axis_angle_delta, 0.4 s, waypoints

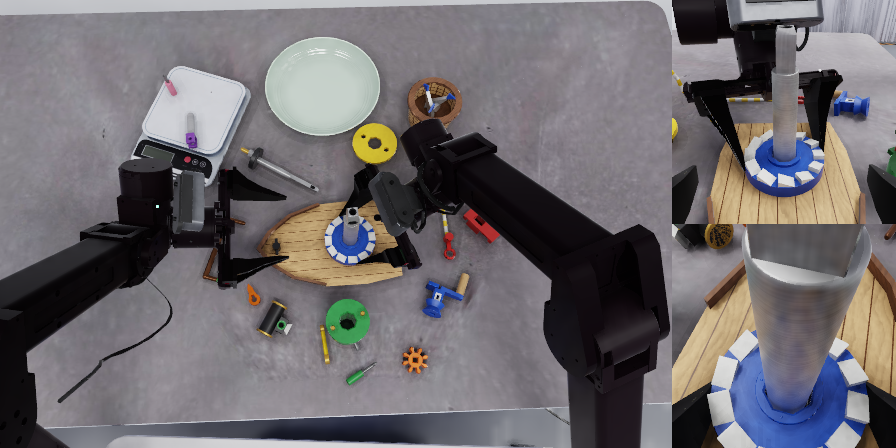R 367 -17 28, -26 72 -64, 94 35 1, 80. L 359 93 103, 7 -98 -20, -100 -7 0, 88. Camera 148 13 748, 32 0 -95, 0 -100 0

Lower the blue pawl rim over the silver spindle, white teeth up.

right position: 0.0 0.0 -0.1; rotation: -0.72 -0.69 0.09 0.1; gripper: 8.8
left position: 0.0 0.0 0.0
